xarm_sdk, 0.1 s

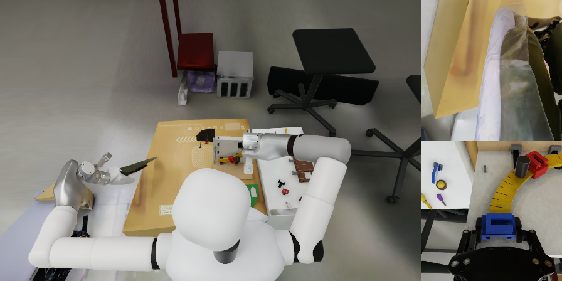R 529 -158 175, 45 -8 -89, 9 100 -4, 43. L 384 417 113, 19 -48 -86, 19 -84 51, 70. Camera -160 33 1250, 56 -1 -83, -4 -100 -1
right.set_servo_cartesian([529.4, -157.9, 174.8, -177.2, 26.8, 176.1])
right.set_gripper_position(518)
left.set_servo_cartesian([383.7, 417.4, 113.1, 149.2, -3.9, 15.4])
left.set_gripper_position(850)

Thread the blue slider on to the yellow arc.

right.set_servo_cartesian([528.8, -157.2, 169.0, -179.7, 26.5, 175.0])
right.set_gripper_position(0)
left.set_servo_cartesian([383.8, 417.6, 113.0, 149.2, -3.8, 15.5])
